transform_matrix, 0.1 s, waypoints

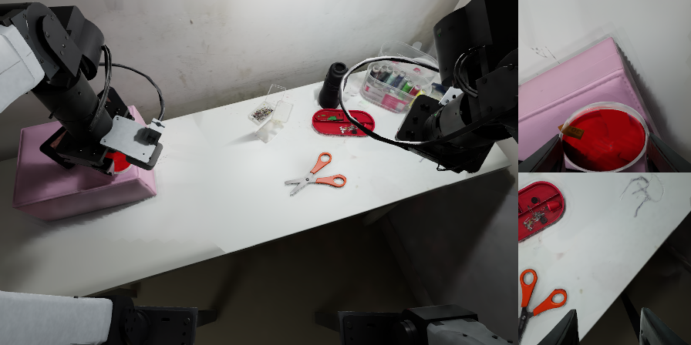R 279 -237 188, 35 -21 -91, -50 -87 0, 40. L 276 271 139, -1 11 -99, -98 19 3, 53. Camera 48 5 569, 42 3 -91, 2 -100 -2
right matrix: 0.792 -0.497 0.354 0.279 -0.453 -0.867 -0.206 -0.237 0.409 0.003 -0.912 0.188; gripper: 0.040
left matrix: -0.192 -0.981 -0.010 0.276 -0.975 0.190 0.114 0.271 -0.110 0.032 -0.993 0.139; gripper: 0.053

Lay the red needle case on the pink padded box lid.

right matrix: 0.789 -0.501 0.355 0.278 -0.457 -0.865 -0.206 -0.238 0.410 0.000 -0.912 0.188; gripper: 0.042
left matrix: -0.200 -0.980 0.006 0.283 -0.971 0.199 0.129 0.284 -0.127 0.020 -0.992 0.134; gripper: 0.048
